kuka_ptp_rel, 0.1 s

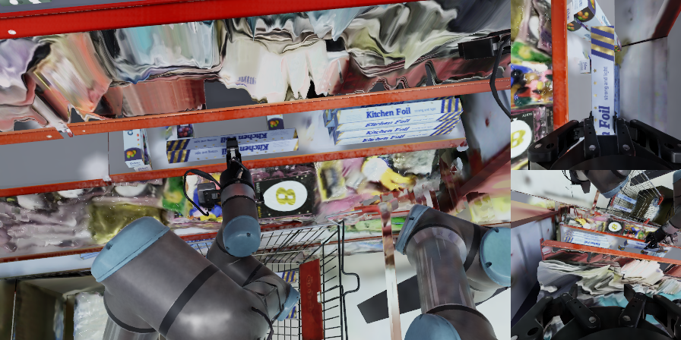R joints 42 -132 94 -76 -68 -34, 321 -391 543, 53 -2 -85, 14 99 7, 87. L joints 26 -58 130 -215 -52 65, 516 -4 105, 82 -30 -49, 46 -16 87, 34. Camera 58 162 1226, 32 -16 -94, -45 -89 0

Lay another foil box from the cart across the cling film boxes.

R: GRIP(87.4)
L: PTP_REL {A1 -0.01, A2 -0.02, A3 0.01, A4 0.08, A5 -0.02, A6 -0.07}
L: GRIP(0.0)
